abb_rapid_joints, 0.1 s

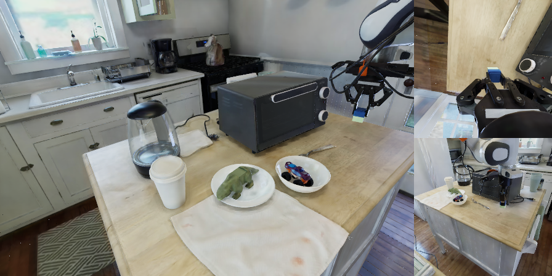R joints -42 28 7 -106 -4 134 48, 524 -369 100, 1 2 -100, 98 18 1, 33. Camera 297 468 413, 71 -52 -47, -62 -78 -8
MoveAbsJ [-42.3,27.5,7.4,-106.3,-4.4,134.0,48.0], vmax, fine, tool0;
g_MoveTo 32.7;

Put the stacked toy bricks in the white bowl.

MoveAbsJ [-35.2,16.8,8.0,-121.9,-4.9,138.9,63.5], vmax, fine, tool0;
g_MoveTo 0.0;
